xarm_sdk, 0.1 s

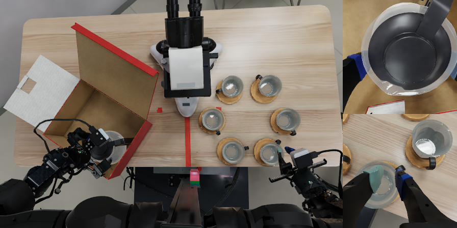R 145 -295 103, 71 24 -66, 34 -94 3, 17. L 143 290 102, 19 -21 -96, -74 -67 0, 89. Camera 143 -4 926, 14 7 -99, 1 -100 -7
right.set_servo_cartesian([145.5, -295.4, 102.7, 177.4, -48.8, 22.1])
right.set_gripper_position(145)
left.set_servo_cartesian([143.4, 289.7, 102.1, 179.9, -16.3, -48.1])
left.set_gripper_position(759)

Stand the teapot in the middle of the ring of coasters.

right.set_servo_cartesian([148.9, -267.6, 118.0, 177.5, -45.4, 26.5])
right.set_gripper_position(155)
left.set_servo_cartesian([145.3, 286.9, 102.2, 179.8, -16.8, -48.1])
left.set_gripper_position(409)
